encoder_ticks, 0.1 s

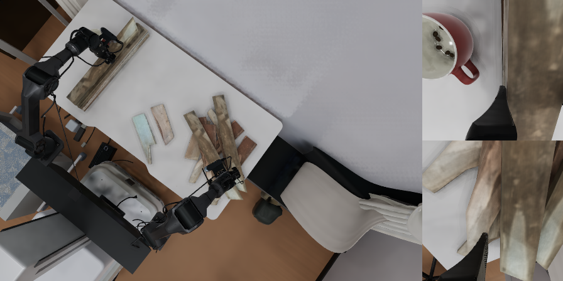R joints -19 123 -64 2 34 -84, 337 -410 94, 0 -1 -100, 91 -42 0, 95. L joints 9 140 -108 2 61 8, 473 370 121, 0 1 -100, -3 -100 -1, 61. Camera 356 -325 1443, 7 5 -100, 59 -81 0
1834,3451,1324,2072,2430,1094,95,2147,3639,821,2070,2736,2136,61

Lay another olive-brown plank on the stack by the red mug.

1838,3480,1327,2068,2392,1106,88,2146,3661,816,2071,2726,2139,21
